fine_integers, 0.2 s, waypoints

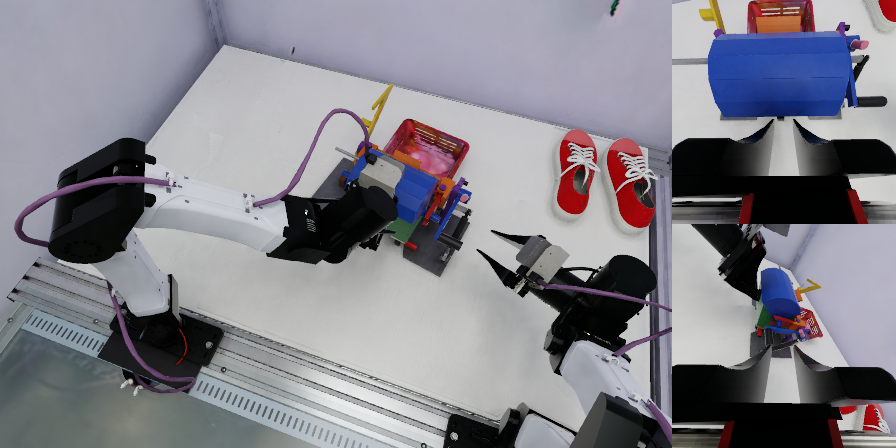R 272 -187 161, 42 91 -5, 80 -34 49, 35. L 290 10 111, 85 -19 -48, -22 -97 -1, 28. Camera -153 -67 800, 50 17 -85, 33 -94 1
27217,-18692,16132,-13606,-14723,-18212,3543,29021,1049,11118,26041,-3021,15364,2828

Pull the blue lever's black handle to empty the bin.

27930,-18618,12783,-13535,-15833,-17213,3564,25432,2783,12830,25711,-3123,15493,2830
